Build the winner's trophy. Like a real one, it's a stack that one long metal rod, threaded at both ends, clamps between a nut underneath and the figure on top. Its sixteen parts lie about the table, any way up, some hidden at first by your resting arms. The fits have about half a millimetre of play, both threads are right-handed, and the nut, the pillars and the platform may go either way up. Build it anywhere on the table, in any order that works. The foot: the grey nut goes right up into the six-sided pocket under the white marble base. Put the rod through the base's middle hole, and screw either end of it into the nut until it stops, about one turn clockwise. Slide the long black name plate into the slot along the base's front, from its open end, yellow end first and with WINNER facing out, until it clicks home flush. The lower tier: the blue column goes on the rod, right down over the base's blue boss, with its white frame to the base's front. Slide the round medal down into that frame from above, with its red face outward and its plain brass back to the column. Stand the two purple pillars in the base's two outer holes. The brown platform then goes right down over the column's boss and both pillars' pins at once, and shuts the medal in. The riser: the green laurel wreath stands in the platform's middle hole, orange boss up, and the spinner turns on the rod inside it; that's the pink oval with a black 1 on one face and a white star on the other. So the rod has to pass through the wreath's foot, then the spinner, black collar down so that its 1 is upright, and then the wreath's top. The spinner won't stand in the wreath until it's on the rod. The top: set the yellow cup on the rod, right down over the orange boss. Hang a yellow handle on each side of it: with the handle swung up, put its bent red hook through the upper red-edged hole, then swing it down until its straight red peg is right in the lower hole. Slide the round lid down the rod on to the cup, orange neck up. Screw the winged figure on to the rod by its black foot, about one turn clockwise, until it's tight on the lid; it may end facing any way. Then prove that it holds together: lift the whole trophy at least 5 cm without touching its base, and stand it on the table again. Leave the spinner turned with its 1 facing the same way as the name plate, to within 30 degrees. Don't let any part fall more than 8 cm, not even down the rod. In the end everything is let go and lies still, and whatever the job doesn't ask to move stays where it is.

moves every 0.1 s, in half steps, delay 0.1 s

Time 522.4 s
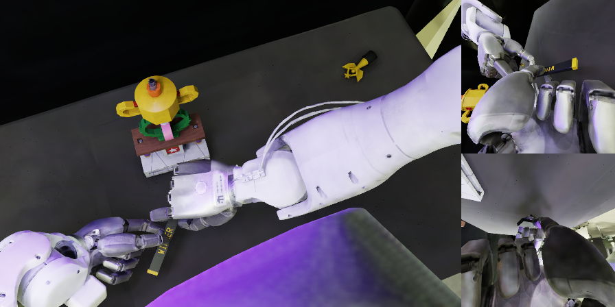C568 R476674292456589486588539473015e569581301 L473679285595530499472590534005e408599208

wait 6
R500500500503500499518
R500500500503500499518
R500500500500498500515
hold
hold
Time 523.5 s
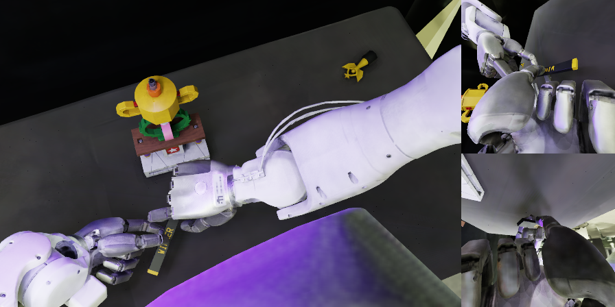C568 R476674292457589486588539473027e569581301 L473679286595530499472590534005e408599209

hold
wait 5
R505490502498502499500 L502496501501504503497
R511478505 L503492503502506505497
R512474508498504499500 L503490503504506506497
R512476508496504498500 L503490503504506506497
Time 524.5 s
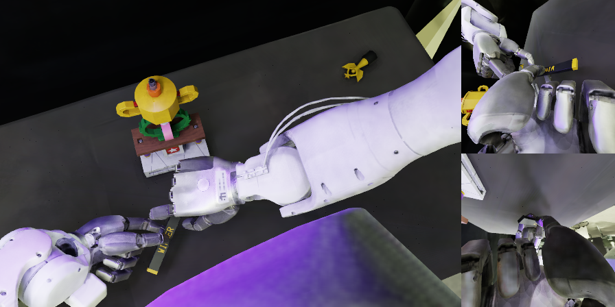C568 R478671293457589486588538471027e572578301 L473678286594533496470588536005e408598209

R509484504 L501492503503504503497
R517470512490512493500 L505482509508512512497
R527452519482524487500 L509470513512520521497
R525452522478526486500 L512464517514522522497e502462525
R520464518478526486500 L510464516512522521497e505458528
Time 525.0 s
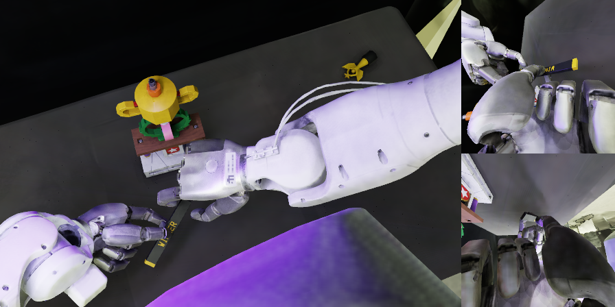C568 R483661296462590479584524452027e580571300 L475671289587548486464579549005e408593212

R519468517478526486500 L510462518514522522497
R518468519478526486500 L510464516514522522497
R519468517478526486496 L510466516514522522497
R519468517478526486500 L512466517514524522497e511456529
R518468519477526487500 L512464517512524521497e514448533
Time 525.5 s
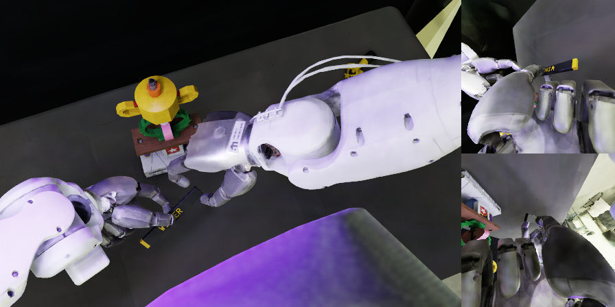C568 R488653301468589469572501430026e587565297 L478662293571566477461564566005e410584219

R519468517477528487500 L512462517514524522497
R519468517476528485500 L511466514514522522497
R519468517476526485500 L511466514514522522497
R518468519478526486500 L510464516513522524497e524440529
R518468519478526486500 L510464516513522524497e530432531
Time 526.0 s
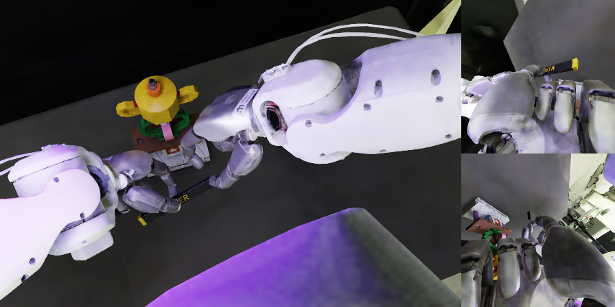C568 R493645305470586458553478418026e591562295 L481654296553581473464549579005e413575224

R512478512484518491500 L508476512509514513497
R506490505492510494500 L503490503503506503497
R505494502494508495500 L502496501501504503497e514472508
R503494503495506496500 L501496503e517466510
R503494503495506498500 L501494503503502503498
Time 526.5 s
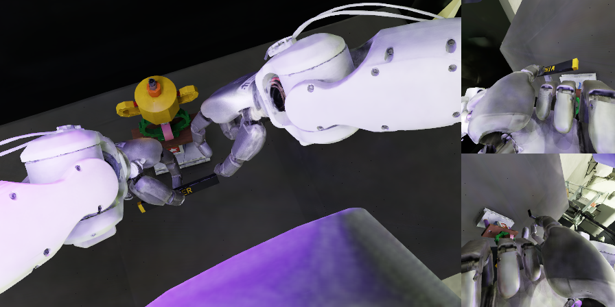C568 R495641307471583453542467415026e592560294 L482651298545585473468543584005e418565228

R504494502495508498500 L501496503
R505496502494508495500 L501496503501502503498
R504496502495506496500 Le516472507
R500500500496504498500 Le518468508
R499504497495504498500
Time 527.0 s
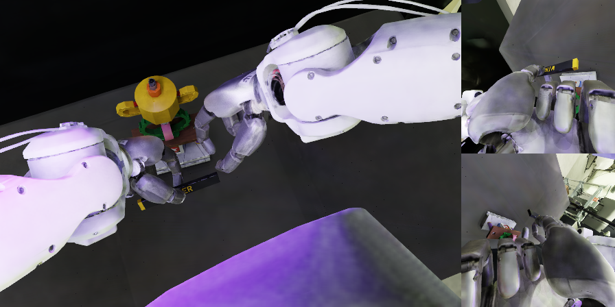C568 R495641307470582451536462415026e592559294 L482650298543586474468542585005e420561230

R500506496495504496500
R500506496497504497500
R500506496496504498500 Le515478507
R499504497e490490498 Le515478507
Re491488496
